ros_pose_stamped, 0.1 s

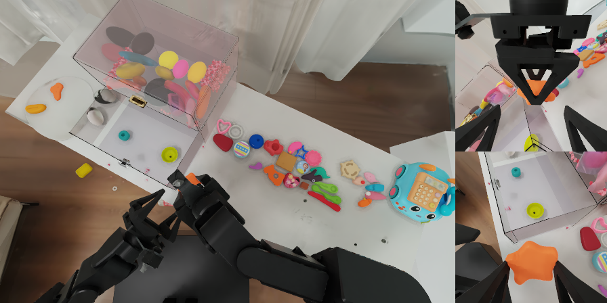R 378 -103 172, 47 48 -74, 71 -71 0, 49. L 340 -62 174, 76 -65 -8, -52 -53 -67, 72. Camera 339 -188 686, 24 0 -97, 2 -100 1
right_pose: {position: {x: 0.3779, y: -0.1029, z: 0.1716}, orientation: {x: -0.861, y: -0.357, z: -0.334, w: 0.140}}
right_gripper: {position: 0.0487}
left_pose: {position: {x: 0.3404, y: -0.0619, z: 0.1737}, orientation: {x: -0.549, y: 0.487, z: -0.679, w: 0.010}}
left_gripper: {position: 0.0723}

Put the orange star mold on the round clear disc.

right_gripper: {position: 0.0428}
left_pose: {position: {x: 0.3432, y: -0.0650, z: 0.1744}, orientation: {x: -0.548, y: 0.489, z: -0.679, w: 0.011}}
left_gripper: {position: 0.0742}
